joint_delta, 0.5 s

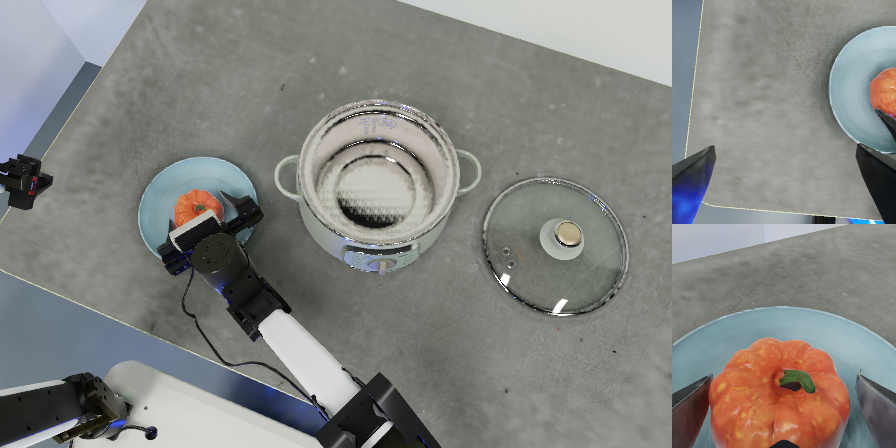R joints 64 148 108 19 9 2, 331 310 39, 54 75 -38, 82 -58 1, 87. L joints 45 81 86 -75 16 37, 246 478 221, 40 2 -92, 10 -99 2, 87. Camera 144 -5 802, 31 12 -94, 37 -93 0

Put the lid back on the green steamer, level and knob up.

R507293365381503512501 L500500500500500500501
